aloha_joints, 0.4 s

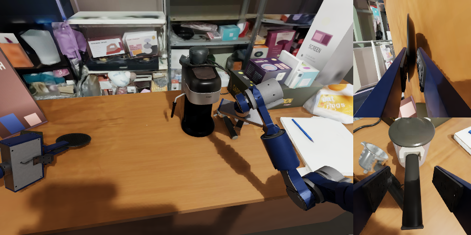R joints -51 88 66 -101 -21 108 44, 636 -309 91, 59 -40 -70, -56 -83 -1, 59. L joints -92 -96 67 -134 -36 85 125, 548 402 59, 82 -34 -46, -42 18 -89, 12. Torso joints 548. Base. Head -2 42. Camera 118 -2 557, 75 -4 -66, -5 -100 0
[-1.612, -1.678, 1.169, -2.346, -0.620, 1.489, 2.182, 0.13, -0.886, 1.541, 1.152, -1.770, -0.371, 1.891, 0.770, 0.69, 0.548, 0.000, 0.000, 0.000, -0.036, 0.732]

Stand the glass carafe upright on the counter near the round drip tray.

[-1.608, -1.689, 1.159, -2.341, -0.621, 1.487, 2.201, 0.00, -0.894, 1.536, 1.157, -1.754, -0.367, 1.866, 0.775, 0.70, 0.548, 0.000, 0.000, 0.000, -0.035, 0.731]
